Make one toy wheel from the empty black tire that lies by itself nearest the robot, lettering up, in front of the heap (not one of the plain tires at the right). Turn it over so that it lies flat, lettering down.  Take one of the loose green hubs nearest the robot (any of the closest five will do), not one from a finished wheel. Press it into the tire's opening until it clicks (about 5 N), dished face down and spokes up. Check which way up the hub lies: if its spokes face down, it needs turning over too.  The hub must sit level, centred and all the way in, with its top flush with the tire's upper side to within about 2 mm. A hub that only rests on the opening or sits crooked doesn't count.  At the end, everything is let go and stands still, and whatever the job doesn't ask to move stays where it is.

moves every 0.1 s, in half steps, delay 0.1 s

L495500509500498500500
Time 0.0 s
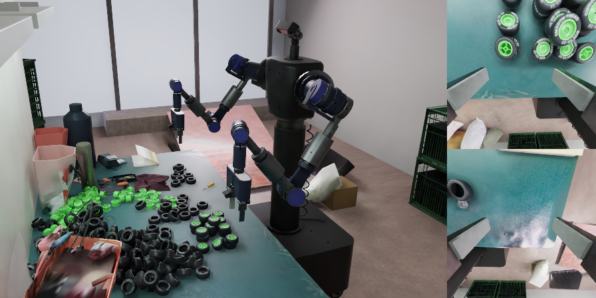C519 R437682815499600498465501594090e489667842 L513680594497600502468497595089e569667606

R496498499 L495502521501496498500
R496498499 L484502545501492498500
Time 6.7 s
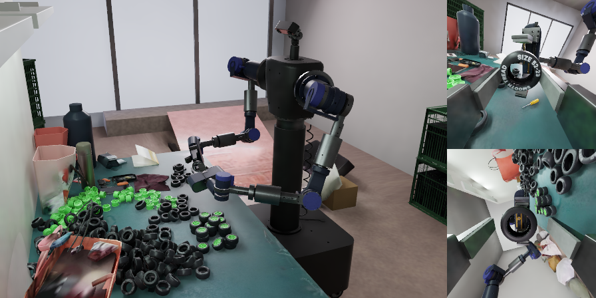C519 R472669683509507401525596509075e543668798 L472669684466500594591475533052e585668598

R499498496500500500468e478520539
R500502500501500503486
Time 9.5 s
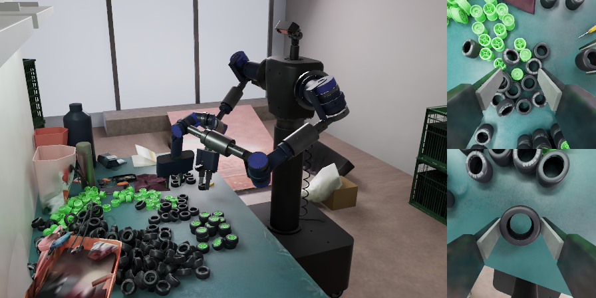C519 R479697683486596476447513584052e498653781 L445681660488593533590497543049e530627594

R501542498517494512490e495480479 L475500572477504494500
R500534500508496507490 L475510570490502499500
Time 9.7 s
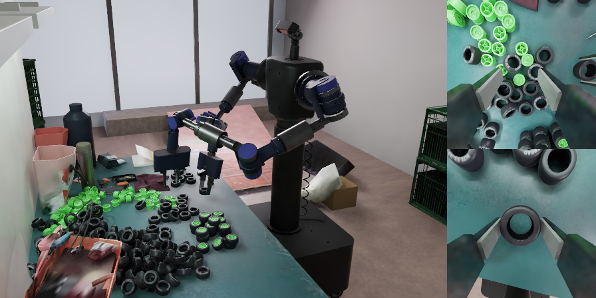C519 R479702683481597484444503583052e498650778 L442682667491597523591499541049e523623605

R500528500 L477524560
R500522500 L484538550
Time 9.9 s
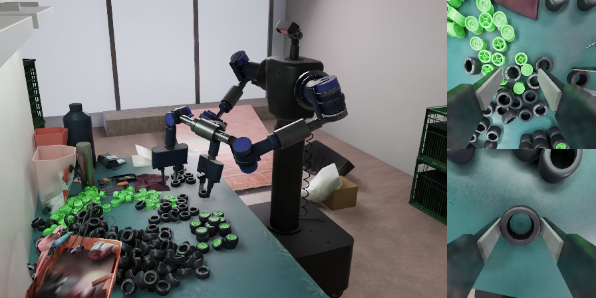C519 R478705683479597485443500582052e498650777 L439683674491598520591500541049e519621613

R500516500 L487542542
R500510500 L491544526
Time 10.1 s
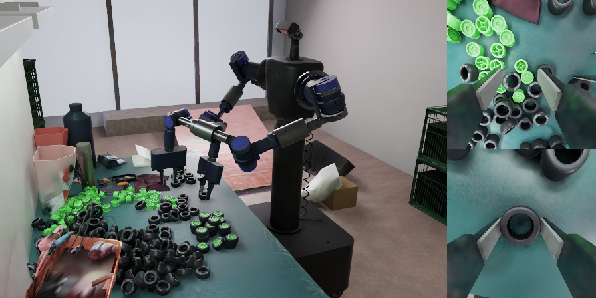C519 R478707682479597485443500582052e498650778 L437688679491598520591500542049e518621618

R500506500 L497542516
R500502500500500500517e486496504 L499530508
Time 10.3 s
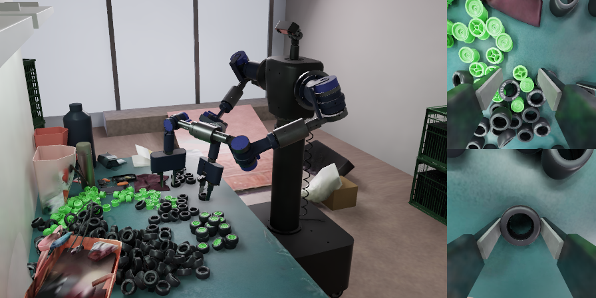C519 R478708682479597485443500582052e498651778 L437692681491598520591500541049e518622621

R500498500500500500517e484496503 L499520504
R500498500500500500506 L499510502
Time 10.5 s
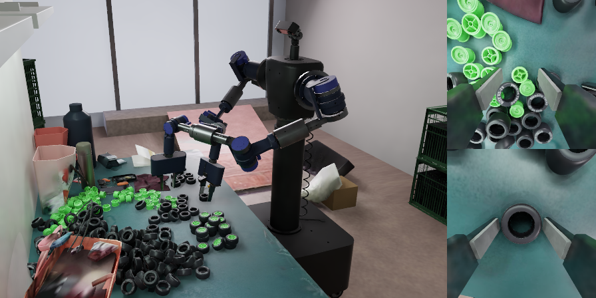C519 R480708682479597486443500582065e497650778 L437695681491598520591500542049e518623622

hold
hold
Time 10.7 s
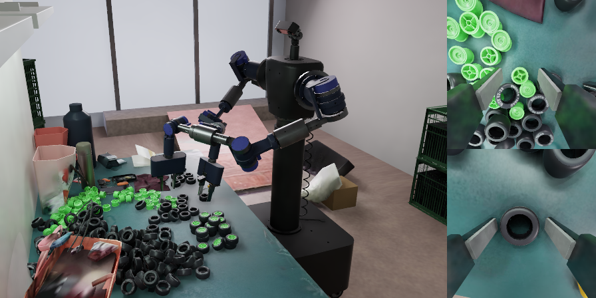C519 R479708682479597486443500582068e497650778 L437695681491598520591500542049e519623622

hold
R505488504 L499512497
R510478508 L499522497
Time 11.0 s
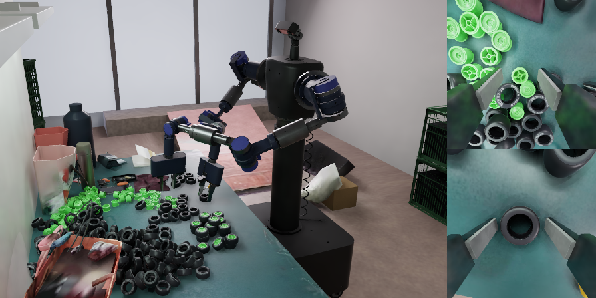C519 R479708683479597485443500582068e497650778 L436696681491598520591500541049e519624622

R521456514 L501534498
R529436519 L499542497
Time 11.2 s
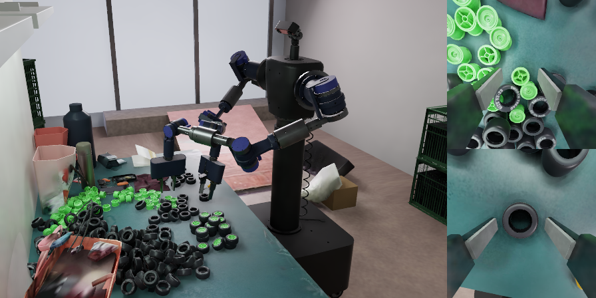C519 R481704684479597486443500582068e497650778 L436699681491598520591500541049e519624623

R528428535 L501536498
R524422551 L501528498
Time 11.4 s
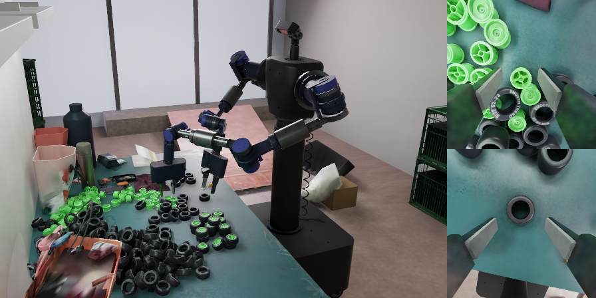C519 R485695687479597485443500582068e496650779 L436704681491598520591500542049e520626624

R510430567 L500518500
R498444582 L500510500
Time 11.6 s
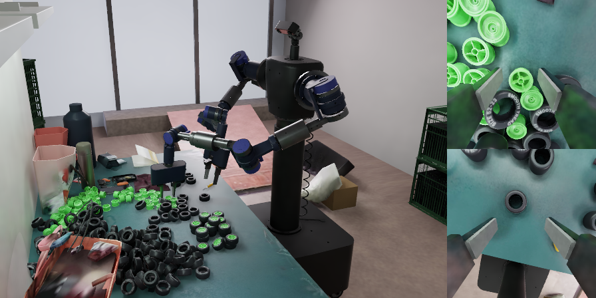C519 R486689693479597485443500582068e494651780 L436706680491598520591500541049e520627624

R481468591 L500504500498500499477
R468484595 L500502500498500499477
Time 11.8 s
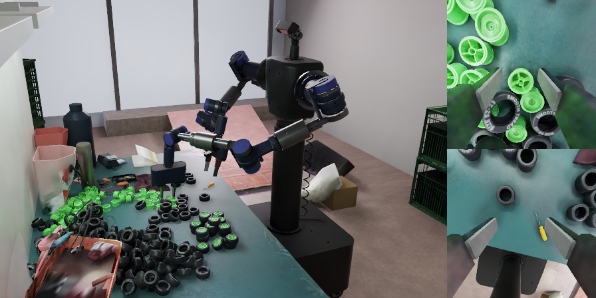C519 R486683702479597485443500582068e492653785 L436707680491598520591500542041e520627625

R459494602 L499500502500500500492
R457496604 L500498500500500500492
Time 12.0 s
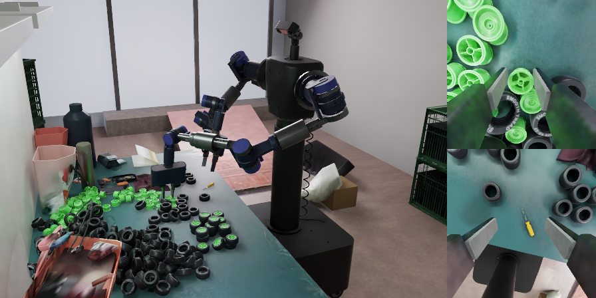C519 R481681715479597485443500582068e487656794 L436707681491598519591500541034e520627625

R460498594 L500490500500500500492
R462498590 L500482500
